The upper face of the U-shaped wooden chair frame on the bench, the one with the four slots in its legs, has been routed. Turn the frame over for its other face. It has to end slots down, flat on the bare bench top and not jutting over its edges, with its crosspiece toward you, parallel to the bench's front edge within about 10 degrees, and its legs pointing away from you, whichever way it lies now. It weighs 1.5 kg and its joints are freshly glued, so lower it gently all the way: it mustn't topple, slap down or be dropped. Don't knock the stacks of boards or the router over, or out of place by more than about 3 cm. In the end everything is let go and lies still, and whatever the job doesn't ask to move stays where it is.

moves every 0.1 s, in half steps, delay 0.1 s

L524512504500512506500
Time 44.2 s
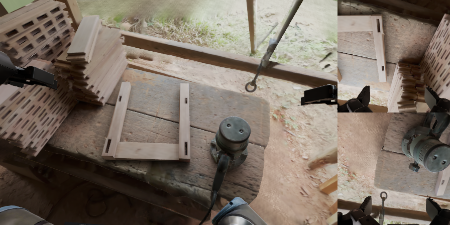C555 R596590320504588547400499510087 L413588334503588547400500506088

L548526507501524510500
L583544514501542518500
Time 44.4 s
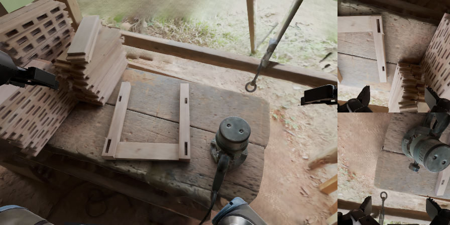C555 R596590320504588547400499510087 L415589334503588547400498510088

L599552517502552522500
L619564521500564528500
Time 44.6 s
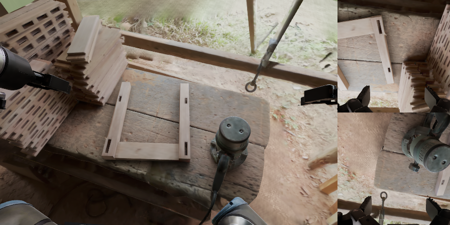C555 R596590320504588547400499510087 L423593335504588547403493523088

L625572523502568528500
L632576526502574530500
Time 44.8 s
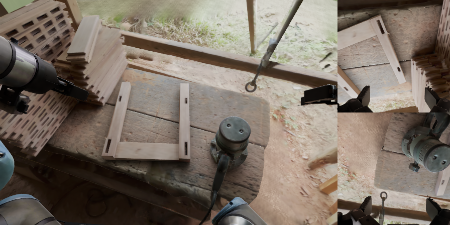C555 R596590320504588547400499510087 L433599337506588546411484542088

L632578526502576532500
L632580526502578534500
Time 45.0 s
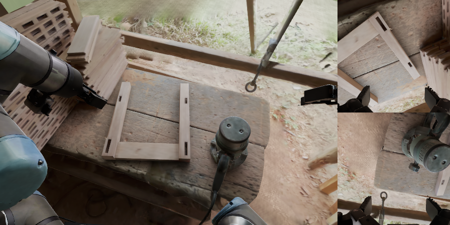C555 R596590320504588547400499510087 L446606340509589545425476561088

L631582524502578534500
L628584525502580534500
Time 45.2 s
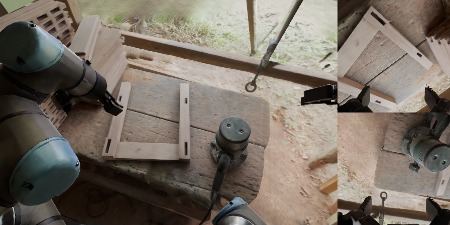C555 R596590320504588547400499510087 L455611342510589544440470574088

L628584525501582536500
L622586527501584536500
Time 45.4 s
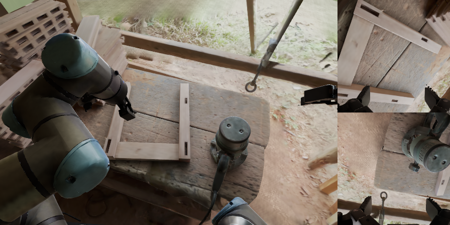C555 R596590320504588547400499510087 L469621344511590541470463588088

L620584527501586536500
L612584526501586536500
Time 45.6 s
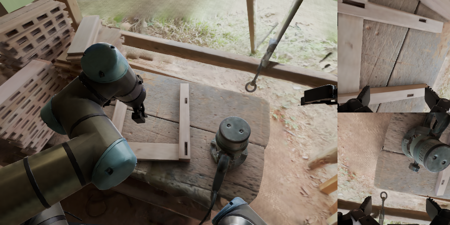C555 R596590320504588547400499510087 L481629347511592539499461592088

L608584526501586536500
L600584527501584536500
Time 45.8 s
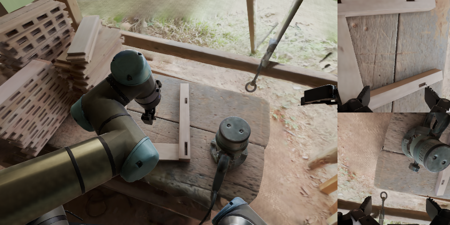C555 R596590320504588547400499510087 L488635349511592537522462590088

L594584527501584536500
L586586526503584536500
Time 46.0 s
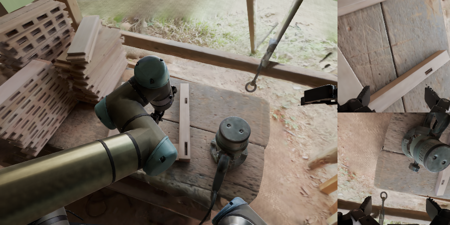C555 R596590320504588547400499510087 L500644352509594534555467576088

L580588528503586536500
L568588529502584534500
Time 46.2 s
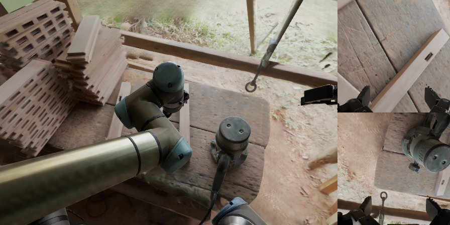C555 R596590320504588547400499510087 L507652354507594533577474558088

L558586528502580534500
L542578525502570530500
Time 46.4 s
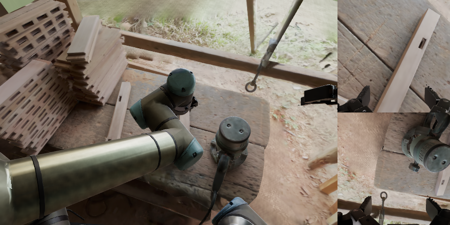C555 R596590320504588547400499510087 L514660357505595531592483535088

L532572522502560526500
L517558519501542518500
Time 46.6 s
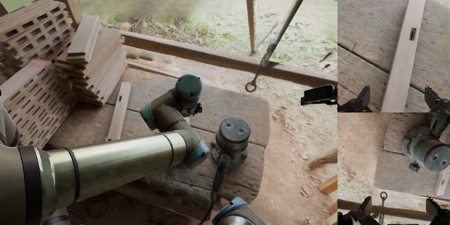C555 R596590320504588547400499510087 L517667359503595531599492514088

L509550515501530514500
L503528508500516506500
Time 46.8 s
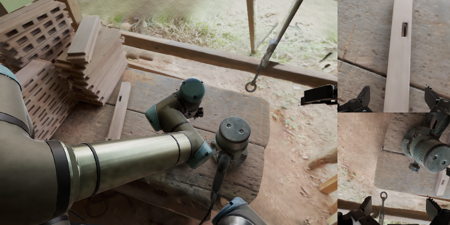C555 R596590320504588547400499510087 L519672361502595531600498501088

L502512504500508502500
hold
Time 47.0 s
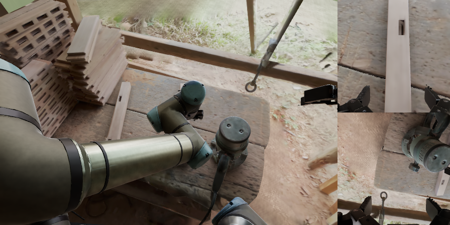C555 R596590320504588547400499510087 L519675362501595531600500496088

hold
hold
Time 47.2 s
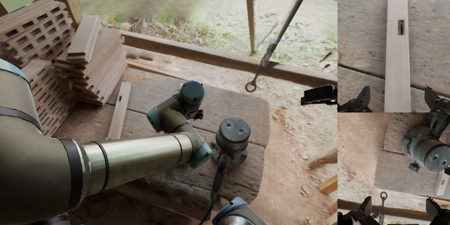C555 R596590320504588547400499510087 L519675362502595531600500496088

L500514504
L501526508
L501546512
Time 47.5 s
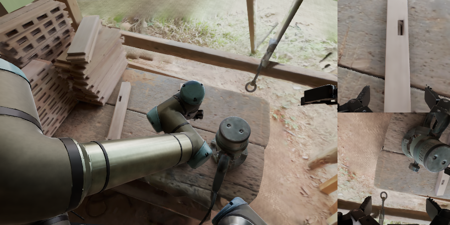C555 R596590320504588547400499510087 L519676362502595531600499496088

L501554512
L499554514500500502491
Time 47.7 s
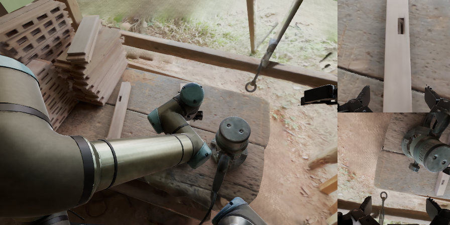C555 R596590320504588547400499510087 L519679363502595531600499496088

L499548514500500502491
L499536512500500500489
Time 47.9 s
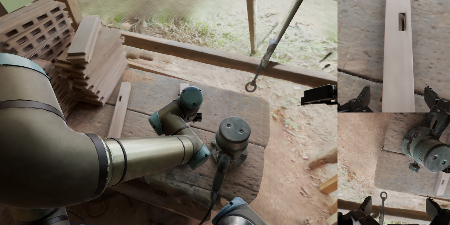C555 R596590320504588547400499510087 L519685364501595531600500496083

L501530510
L500516504500500500460
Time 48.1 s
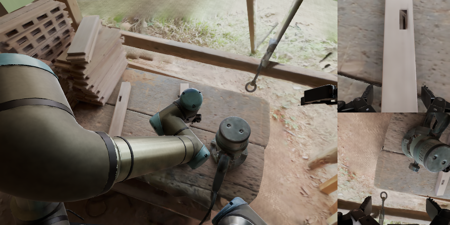C555 R596590320504588547400499510087 L519688365502595531600500496078

L500508502500500502460
L500498500500500500460
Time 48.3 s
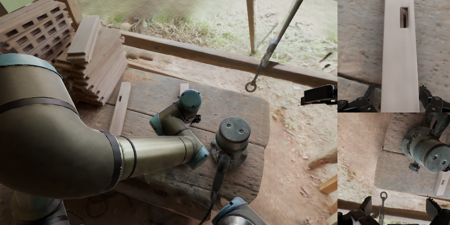C555 R596590320504588547400499510087 L519689366501595531600500496066

L502498500500500500460
L500500500500500500460
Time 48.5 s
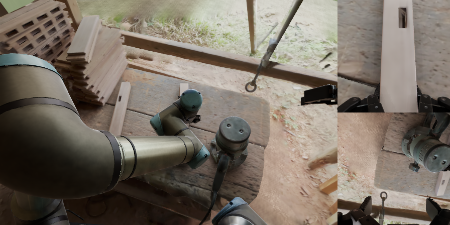C555 R596590320504588547400499510087 L519689366501595531600500496051

L500500500500500500460
L498482500498500494460
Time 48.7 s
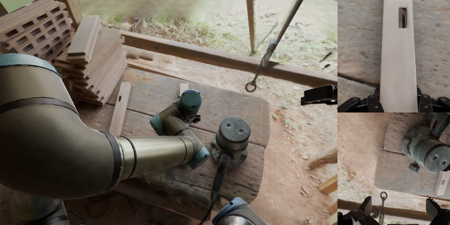C555 R596590320504588547400499510087 L519689366501595531600500496051

L498464500499500488490
L494432502500498478490
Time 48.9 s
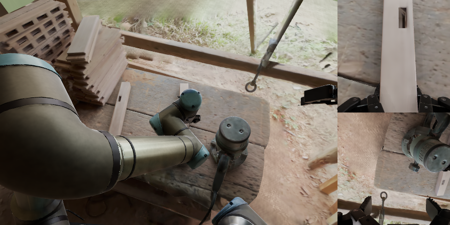C555 R596590320504588547400499510087 L519688366503595531600498496051

L490414501500498472490
R492500505498494506500 L482388503499500464490
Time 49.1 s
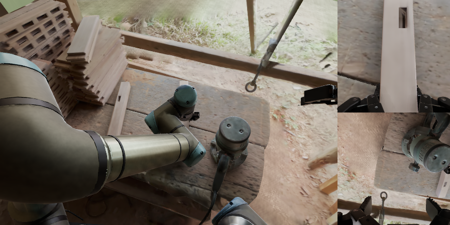C555 R596590320504588547400499510087 L519684366507595530600494496051

R485500511493490512500 L478376502499500460490
R472500520490482521500 L478364502499500456490
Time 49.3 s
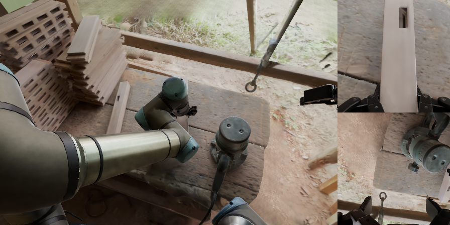C555 R596590320501589546400497508087 L517672366520593530598480496051

R464502523488478527500 L482360501499500454490
R454504531485472535500 L494358498498504452490
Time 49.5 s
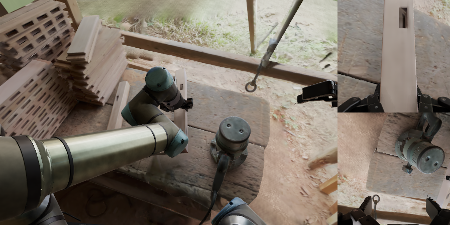C555 R594591321495590544400493505087 L515663366530591530595470497051

R447506534483470541500 L502360496498504452490
R443506540483468547500 L517366493498508450490
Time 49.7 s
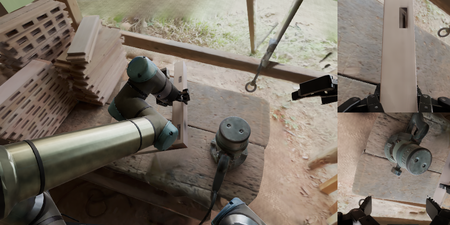C555 R589591325478590537402479495087 L514648365546584528588453496051

R441508540484468549500 L523368492498510450490
R439508540486470549500 L529380488498514450490
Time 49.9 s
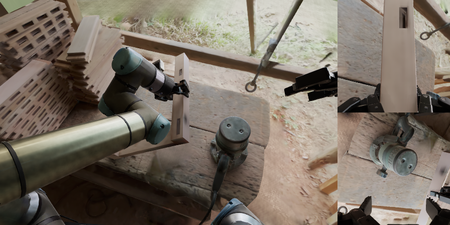C555 R583592328461587529408464487087 L515636365559576526580440495051

R437510538486474551500 L531386486496514450490
R435510537486478553500 L535400487494514451490
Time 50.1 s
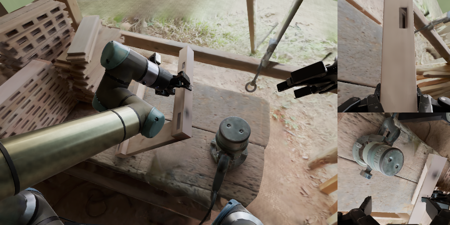C555 R578593332446581521416449480087 L518625364572566522569428492051

R435512537486478555500 L537410485492516451490
R431512537486482555500 L537422485491516453490
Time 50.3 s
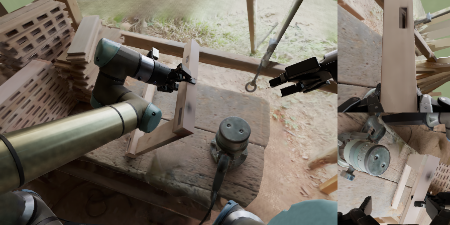C555 R573593334435574515425438478087 L520619362580557519559420491051

R431512535486486557500 L537430483492516451490
R427514533484492557500 L537438485489514453490
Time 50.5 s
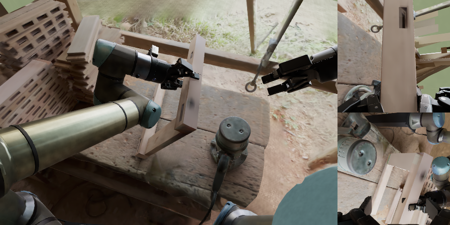C555 R565595338419558506442422477087 L524610361590542511543410491051

R428514531484494557500 L535442485489512455490
R424514527482498555500 L531454486489510461490
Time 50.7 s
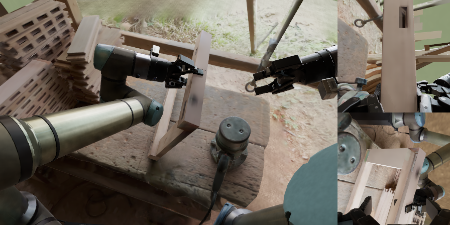C555 R559596341409542501458411480087 L528605359596528506529405493051

R422512522480502553500 L527464486491508463490
R429512517479506545500 L521480489492506471490
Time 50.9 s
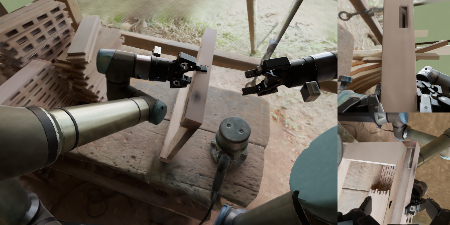C555 R552597344403526499474404486087 L530601358599517503517402496051

R435510513479508539500 L517488491494504475490
R451508508484506529500 L510494495495502484490
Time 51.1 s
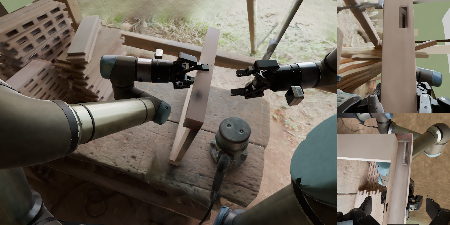C555 R545598345401512500488401493087 L532599357600508501508400498051

R460504505486506521500 L510496495497500486490
R480502503493502512500 L506496496499500492490
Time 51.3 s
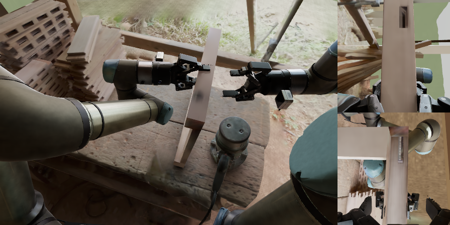C555 R541599346400503501497400498087 L533599357600502500502400500051

R490502499 L504496498
L500496500
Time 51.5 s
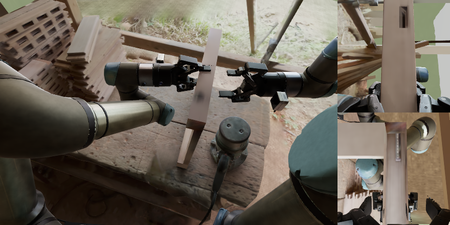C555 R539599346400500502500400500087 L534599356600500500500400500051

hold
L500496500
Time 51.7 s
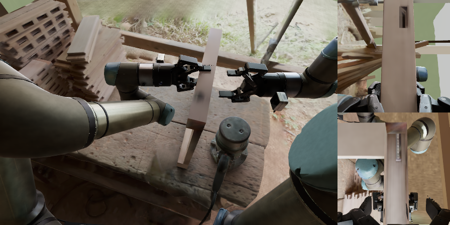C555 R539599346400499502501400500087 L534599356600500500500400500051

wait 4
R486500501
R470500502500498500500
R452500500500496498500
